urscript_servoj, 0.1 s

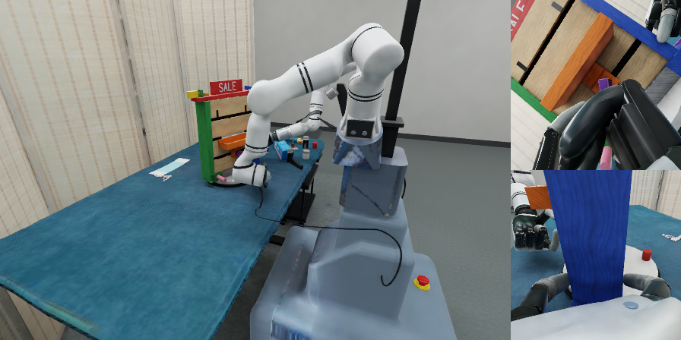R joints 49 -94 -7 -76 -51 64 41, 443 -136 87, 16 95 -25, 98 -18 -5, 61, tips -4 85 134, -14 136 153, -15 87 76, -34 79 72, -51 80 66. L joints -63 -102 28 -59 96 63 153, 390 34 107, 80 -50 32, -7 -61 -79, 21, tips 1 94 120, 21 117 148, 21 87 84, 37 78 73, 54 80 67. Camera 1 906 486, 34 -85 -40, -93 -37 -1
servoj([0.8572, -1.6487, -0.1211, -1.3240, -0.8853, 1.1187, 0.7166]) # right
rq_move(105) # right
set_thumb([-0.004, 0.085, 0.134]) # right
set_index([-0.014, 0.136, 0.153]) # right
set_middle([-0.015, 0.087, 0.076]) # right
set_ring([-0.034, 0.079, 0.072]) # right
set_little([-0.051, 0.080, 0.066]) # right
servoj([-1.1081, -1.7720, 0.4849, -1.0250, 1.6800, 1.1040, 2.6682]) # left
rq_move(205) # left
set_thumb([0.001, 0.094, 0.120]) # left
set_index([0.021, 0.117, 0.148]) # left
set_middle([0.021, 0.087, 0.084]) # left
set_ring([0.037, 0.078, 0.073]) # left
set_little([0.054, 0.080, 0.067]) # left

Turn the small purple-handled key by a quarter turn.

rq_move(119) # right
set_thumb([-0.004, 0.084, 0.135]) # right
set_index([-0.014, 0.135, 0.153]) # right
servoj([-1.2112, -1.6328, 0.5021, -1.2163, 1.6321, 0.9823, 2.7802]) # left
rq_move(189) # left
set_thumb([0.001, 0.094, 0.119]) # left
set_index([0.021, 0.116, 0.148]) # left
set_ring([0.037, 0.078, 0.072]) # left
